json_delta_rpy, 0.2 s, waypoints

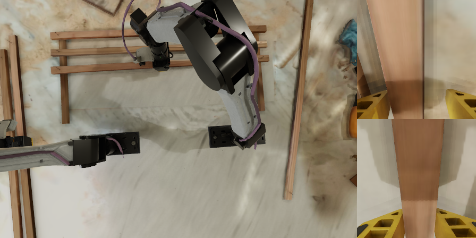R 323 30 34, -1 -1 -100, 100 1 -1, 26. L 20 645 13, -2 -4 -100, 5 -100 4, 52. Camera 57 -1 674, 3 -3 -100, -7 -100 3

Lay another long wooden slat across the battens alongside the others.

{"right": {"position": {"x": -1.0, "y": 1.6, "z": -5.9}, "rotation": {"roll": 0.1, "pitch": -0.1, "yaw": 0.8}, "grip": 0.00}, "left": {"position": {"x": 4.9, "y": 6.2, "z": -1.0}, "rotation": {"roll": 1.4, "pitch": -1.5, "yaw": 0.0}, "grip": 0.56}}
